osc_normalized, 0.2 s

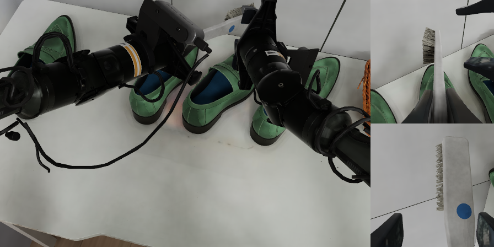R 499 -2 254, 88 31 -37, -40 5 -91, 57. L 445 87 262, 77 -53 -35, -57 -82 0, 9. Camera 11 -3 763, 47 11 -88, 23 -97 0

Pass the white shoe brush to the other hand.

[-0.008, 0.040, -0.028, -0.015, 0.000, -0.052, -0.15, -0.003, -0.002, -0.001, -0.033, 0.032, 0.035, 1.00]
